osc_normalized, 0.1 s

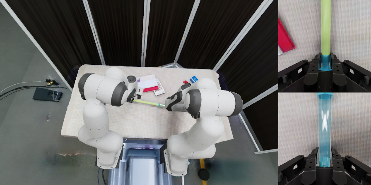R 363 -247 33, 0 0 -100, -99 11 0, 25. L 403 122 30, 0 0 -100, -99 11 0, 19. Camera -145 36 1195, 47 3 -88, 9 -100 2

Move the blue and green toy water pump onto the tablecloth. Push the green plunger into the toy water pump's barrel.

[0.003, 0.000, 0.000, 0.000, 0.000, 0.000, 1.00, -0.012, -0.139, 0.000, 0.000, 0.000, 0.000, 1.00]
